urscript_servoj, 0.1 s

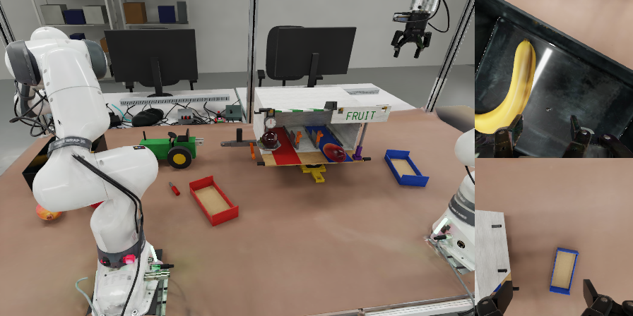R joints -8 5 0 -82 2 86 -2, 577 -588 467, -5 3 -100, -6 -100 -3, 84. L joints 24 36 6 -94 -5 133 92, 594 876 90, 1 1 -100, -86 -52 -1, 59. Camera -546 287 723, 84 -11 -53, -13 -99 1
servoj([-0.1401, 0.0950, 0.0064, -1.4289, 0.0355, 1.5040, -0.0373]) # right
rq_move(0) # right
servoj([0.4145, 0.6225, 0.1089, -1.6491, -0.0885, 2.3231, 1.6131]) # left
rq_move(76) # left

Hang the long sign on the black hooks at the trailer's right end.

servoj([-0.1796, 0.0431, -0.0141, -1.5408, 0.2077, 1.4862, -0.1375]) # right
servoj([0.4089, 0.5629, 0.1156, -1.6427, -0.0783, 2.2553, 1.6065]) # left
rq_move(75) # left
